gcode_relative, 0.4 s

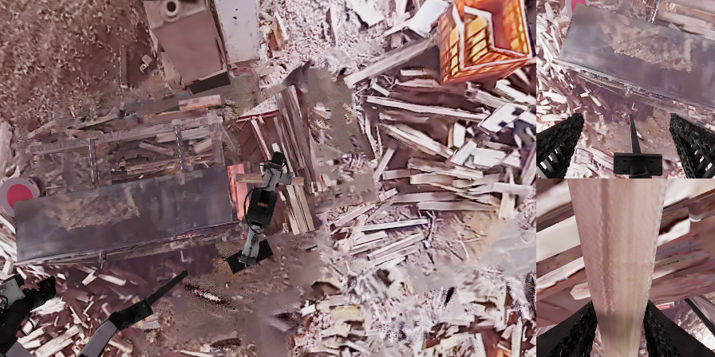R 292 -570 114, -4 4 -100, -87 50 5, 46. L 273 360 530, 48 3 -87, 1 -100 -2, 94. Camera 160 -487 1497, 11 -5 -99, -44 -90 0

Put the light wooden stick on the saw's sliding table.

T1 G91 G1 X-0.8 Y-8.7 Z46.9 A0.0 B0.1 C0.0 S1.3
